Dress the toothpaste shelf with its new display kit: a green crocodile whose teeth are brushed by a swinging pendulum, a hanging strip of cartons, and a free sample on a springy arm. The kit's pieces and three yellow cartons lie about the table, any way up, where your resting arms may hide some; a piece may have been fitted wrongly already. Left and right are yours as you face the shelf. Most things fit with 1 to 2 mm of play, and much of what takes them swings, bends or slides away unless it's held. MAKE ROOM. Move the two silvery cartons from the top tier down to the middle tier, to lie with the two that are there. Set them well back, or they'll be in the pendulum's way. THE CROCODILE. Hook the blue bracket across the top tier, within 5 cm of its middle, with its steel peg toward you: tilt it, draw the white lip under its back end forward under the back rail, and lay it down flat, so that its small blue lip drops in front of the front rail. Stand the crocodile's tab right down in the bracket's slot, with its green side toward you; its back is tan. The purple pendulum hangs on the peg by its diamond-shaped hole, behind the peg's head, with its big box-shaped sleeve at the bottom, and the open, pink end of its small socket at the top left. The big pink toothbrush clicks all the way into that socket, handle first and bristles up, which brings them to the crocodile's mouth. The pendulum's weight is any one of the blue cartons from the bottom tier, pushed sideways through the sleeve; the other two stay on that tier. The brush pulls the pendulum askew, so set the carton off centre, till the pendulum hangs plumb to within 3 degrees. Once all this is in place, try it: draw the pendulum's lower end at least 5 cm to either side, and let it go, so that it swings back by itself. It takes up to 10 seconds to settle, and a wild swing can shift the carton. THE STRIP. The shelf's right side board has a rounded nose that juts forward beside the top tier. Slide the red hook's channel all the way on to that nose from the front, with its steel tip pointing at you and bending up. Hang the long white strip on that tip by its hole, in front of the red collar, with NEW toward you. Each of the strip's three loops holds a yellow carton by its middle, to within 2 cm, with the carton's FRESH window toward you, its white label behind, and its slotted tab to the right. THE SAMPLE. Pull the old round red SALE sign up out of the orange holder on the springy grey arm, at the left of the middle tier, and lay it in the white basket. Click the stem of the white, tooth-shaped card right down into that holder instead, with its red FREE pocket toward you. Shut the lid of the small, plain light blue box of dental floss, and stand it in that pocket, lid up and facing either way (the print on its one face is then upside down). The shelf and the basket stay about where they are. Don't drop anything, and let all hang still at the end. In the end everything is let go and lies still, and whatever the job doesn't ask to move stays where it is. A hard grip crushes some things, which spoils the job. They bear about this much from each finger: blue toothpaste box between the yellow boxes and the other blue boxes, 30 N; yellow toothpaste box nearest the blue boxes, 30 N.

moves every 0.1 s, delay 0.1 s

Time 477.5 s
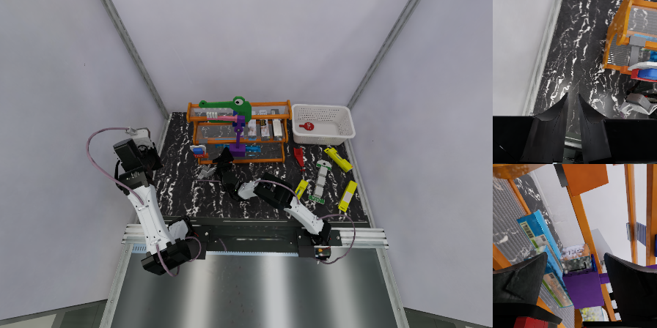C560 R467710388465485593531405497084 L409667351482562576598501522015

R495487500501500504500
R495487500501500504500
R495486500501500504500
R495487500501500504500
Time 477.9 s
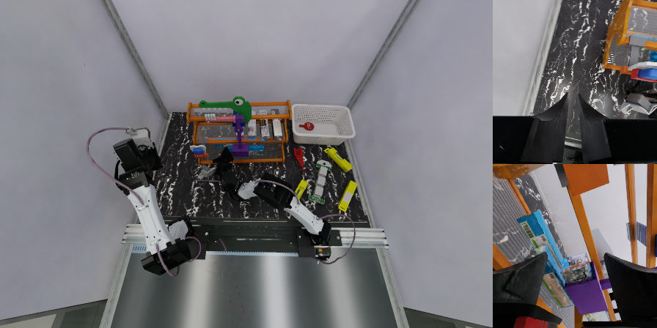C560 R467710388465486593531405497084 L409667351482562576598501522015

R495487500501500504500
R495487500501500504500
R495487500501500504500
R495487500501500504500
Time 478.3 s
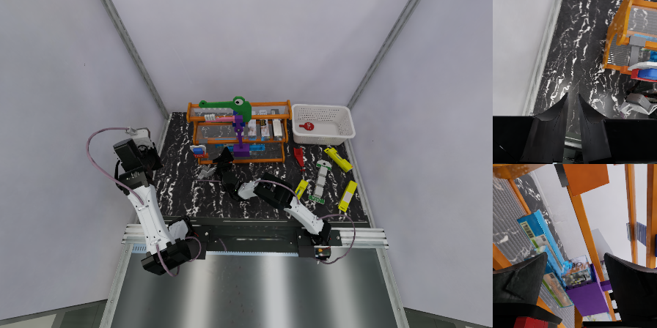C560 R467710388465485593531405497084 L409667351482562576598501522015

R495488499501499504500
R497492499
R499496500
R500496500
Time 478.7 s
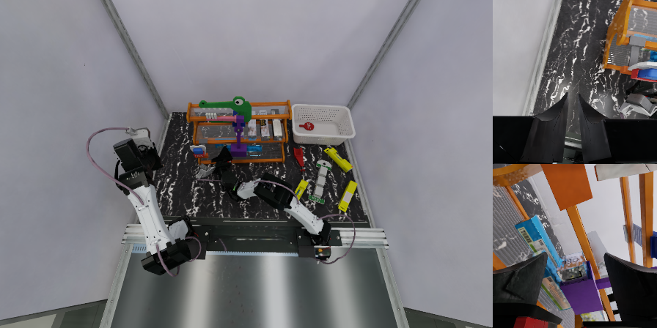C560 R466707388465484592534406496084 L409667351482562576598501522015

R501496501
R501496500
R501496501
R501497501
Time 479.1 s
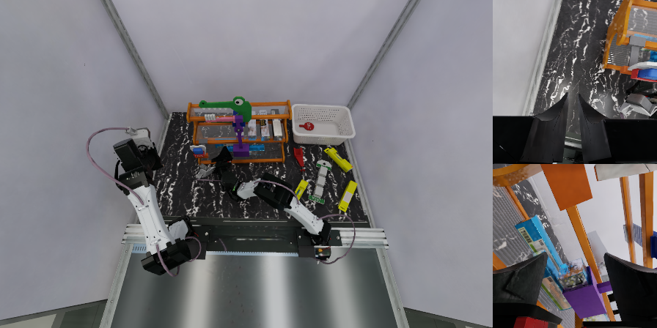C560 R466707388465484592534406496084 L409667351482562576598501522015

R501496500
R501496501
R501496501
R501496501
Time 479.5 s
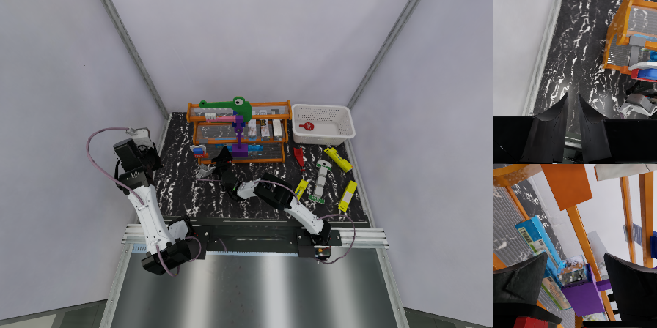C560 R466707388465484592534406496084 L409667351482562576598501522015

R501496501
R501496501
R501497500
R501497500
R501496500
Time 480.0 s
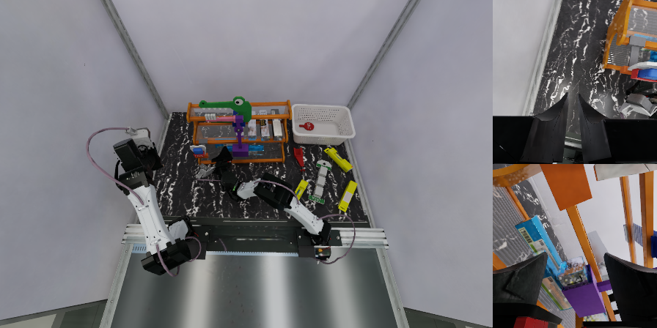C560 R466707388465484592534406496084 L409667351482562576598501522015

R501496500
R501497500
R501497500
R501497501
R501496501
R501496500
R507498487500501501500
R514500474500502502500
R521502461500502502500
R518496467501502503500
R525488471500502505500
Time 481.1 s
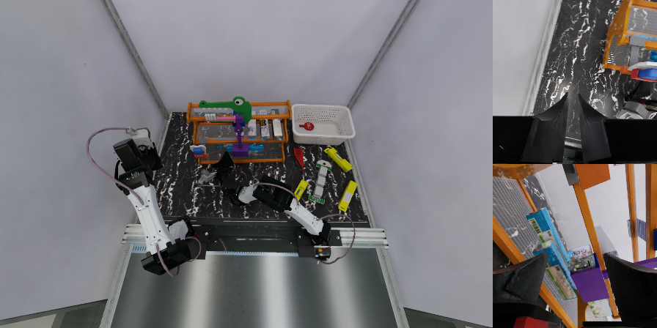C560 R468713381465487593532405499084 L409667351482562576598501522015

R532484476499502506500
R535487479498502504500
R540488487496504506500
R542490493494504507500
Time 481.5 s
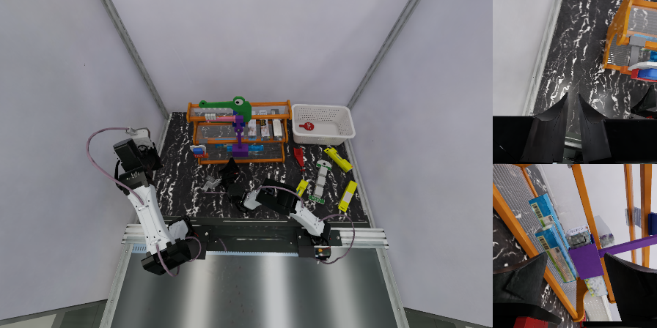C560 R475713374466489593532405500084 L409667351482562576598501522015

R550494497492505506500
R540494500494505506500
R541497502493505505500
R545502503491505504500
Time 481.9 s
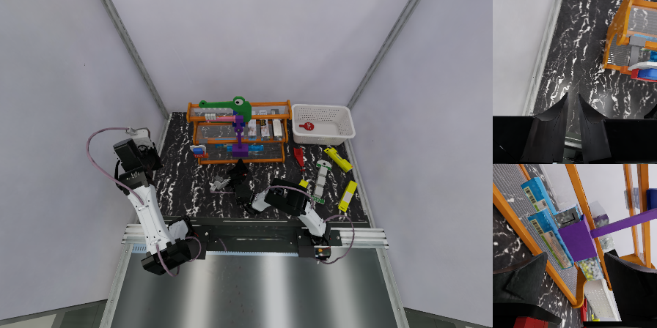C560 R486710371469492595538407505084 L409667351482562576598501522015

R554506501489505502500
R542502502491504502500
R540502501492504503500
R541506500490503502500
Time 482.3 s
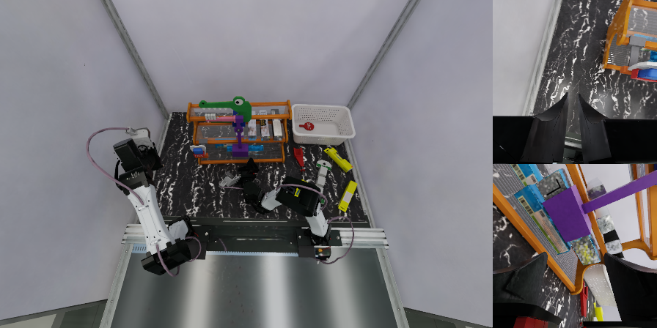C560 R498710372473499596542410510084 L409667351482562576598501522015

R551511498488504500500
R540508499491503500500
R538507499491503501500
R539511498490502500500
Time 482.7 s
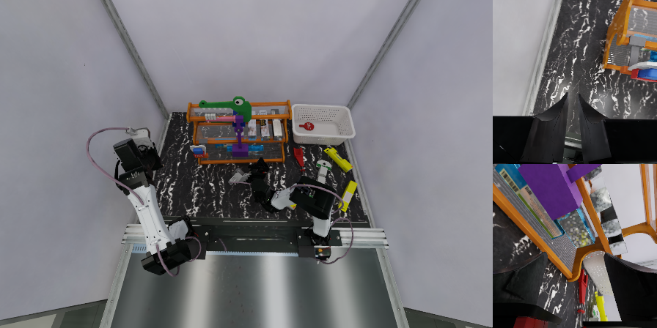C560 R510709372478505597545412515084 L409667351482562576598501522015

R550514497488502499500
R540510498491502500500
R539510497490502501483
R539514495489501500483
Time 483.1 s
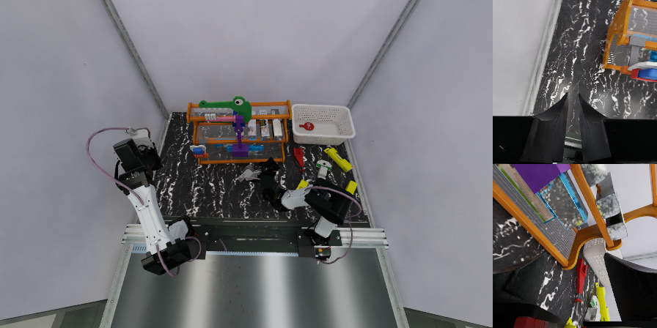C560 R522709372482512598548415520082 L409667351482562576598501522015

R549517494486501499487
R540514496489502499500
R538516496488501499500
R538520495486501499500
